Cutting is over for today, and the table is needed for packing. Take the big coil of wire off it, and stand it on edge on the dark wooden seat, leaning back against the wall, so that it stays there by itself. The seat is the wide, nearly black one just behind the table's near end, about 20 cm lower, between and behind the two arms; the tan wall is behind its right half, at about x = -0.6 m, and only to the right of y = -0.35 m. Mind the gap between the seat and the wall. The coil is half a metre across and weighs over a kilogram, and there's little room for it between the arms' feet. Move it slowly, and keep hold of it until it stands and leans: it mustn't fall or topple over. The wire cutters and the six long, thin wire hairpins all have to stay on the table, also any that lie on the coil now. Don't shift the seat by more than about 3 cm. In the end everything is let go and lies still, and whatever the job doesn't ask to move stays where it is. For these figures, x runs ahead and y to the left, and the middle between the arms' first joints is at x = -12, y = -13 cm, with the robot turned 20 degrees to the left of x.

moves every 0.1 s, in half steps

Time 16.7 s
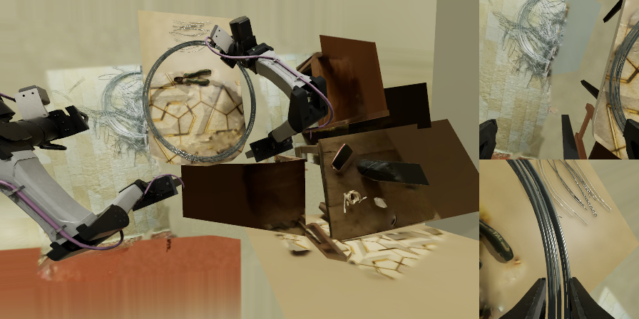C582 R505678373456572553547468582016 L391647283488591541593496536090

R522362552536512492490
R524360549536512490490
R527360547536514490490
R527356545538514490490
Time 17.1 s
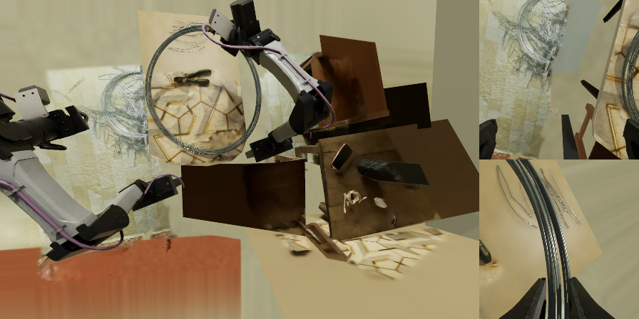C582 R506662377460569561542455579016 L391647283488591541593496536090

R528356541538516490490
R528356539540516491490
R527354535540518491490
R525352531542518491490
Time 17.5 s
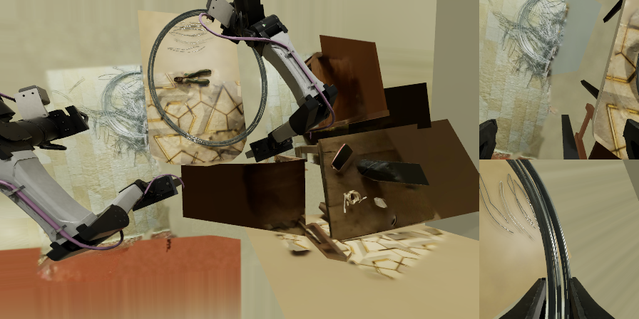C582 R506646379463563568536442573016 L391647283488591541593496536090

R524350524544518491490
R521352520544518491490
R516354511546520492490
R511352504548520492490
